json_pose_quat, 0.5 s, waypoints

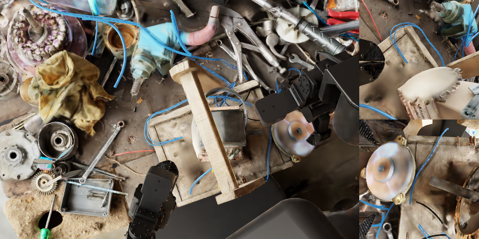R 129 -308 66, -17 6 -98, 95 -26 -18, 100. L 232 -6 70, 32 -56 -77, -87 -50 0, 0. Camera 190 -4 1013, 12 -10 -99, -63 -77 0
{"right": {"position": [0.129, -0.308, 0.066], "rotation": [0.076, -0.794, -0.602, 0.050], "gripper": 0.100}, "left": {"position": [0.232, -0.006, 0.070], "rotation": [0.170, 0.813, -0.471, 0.297], "gripper": 0.000}}

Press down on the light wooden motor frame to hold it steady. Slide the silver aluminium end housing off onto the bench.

{"right": {"position": [0.147, -0.332, 0.107], "rotation": [0.071, -0.794, -0.601, 0.048]}, "left": {"position": [0.231, 0.019, 0.099], "rotation": [0.170, 0.813, -0.470, 0.297]}}
